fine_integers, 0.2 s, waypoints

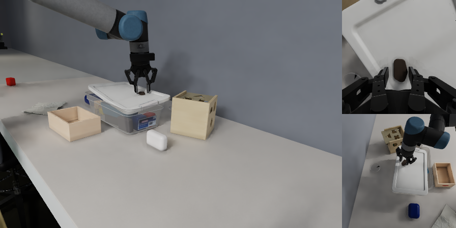R 664 3 129, 11 0 -99, -86 50 -9, 38. Camera 72 -748 348, 68 66 -32, 71 -70 6
66436,350,12881,-15300,26339,-790,3811

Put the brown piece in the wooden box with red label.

66288,464,12580,-15290,26364,-746,3806
